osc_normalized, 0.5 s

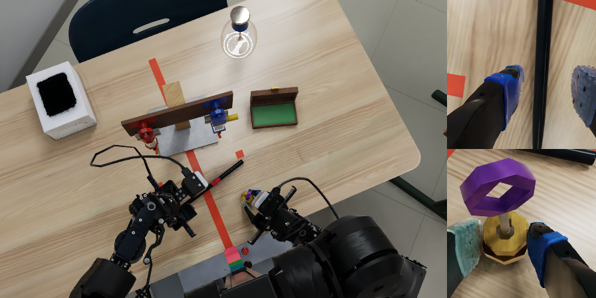R 177 -91 27, 75 37 -54, 46 -89 2, 25. L 225 54 55, 9 -33 -94, -97 -26 0, 29. Camera 76 21 1105, 21 -9 -97, -39 -92 0

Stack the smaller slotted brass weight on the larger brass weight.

[0.004, 0.002, 0.005, -0.004, -0.006, -0.010, 0.14, 0.000, 0.000, 0.000, 0.000, 0.000, 0.000, 0.34]
